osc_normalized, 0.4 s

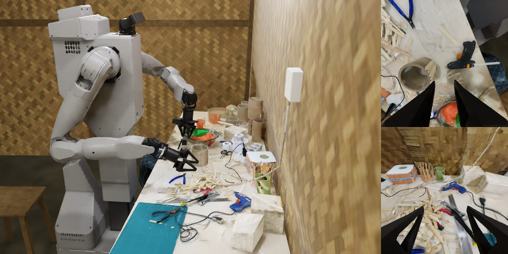R 449 -260 150, 93 -3 -37, -2 -100 4, 89. L 365 107 148, -9 -12 -99, -83 56 1, 39. Camera 582 -1752 883, -10 93 -34, 99 10 0

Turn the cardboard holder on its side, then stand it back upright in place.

[0.000, 0.000, 0.000, 0.000, 0.000, 0.000, -0.98, 0.151, 0.001, -0.025, -0.013, 0.012, 0.059, 0.11]
